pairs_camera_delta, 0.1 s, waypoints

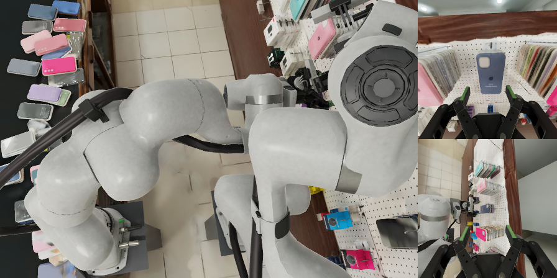R 278 -140 559, 37 -28 89, 84 -31 -44, 91. L 379 -153 893, 97 -10 22, 17 94 -31, 90. Camera 1423, 8 -32 -94

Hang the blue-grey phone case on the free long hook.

R: position x=+0 y=+0 z=+0 rotation rx=+0.0 ry=-0.5 rz=-0.1 | L: position x=-77 y=+17 z=-18 rotation rx=-1.2 ry=-3.3 rz=+2.1 grip=+1
